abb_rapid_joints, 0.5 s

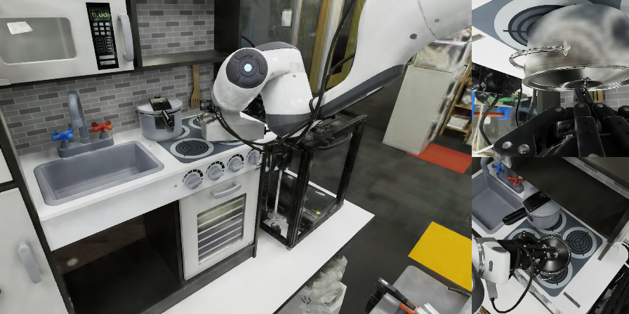R joints -3 6 11 -117 -80 149 100, 707 38 78, 73 -40 -55, 50 87 2, 3. Camera 87 522 377, 65 -58 -49, -65 -76 4
MoveAbsJ [-3.1,6.1,11.2,-117.1,-79.5,149.0,100.0], vmax, fine, tool0;
g_MoveTo 2.7;

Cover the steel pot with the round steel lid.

MoveAbsJ [-3.1,6.6,11.2,-116.7,-79.0,149.0,99.2], vmax, fine, tool0;
g_MoveTo 0.4;
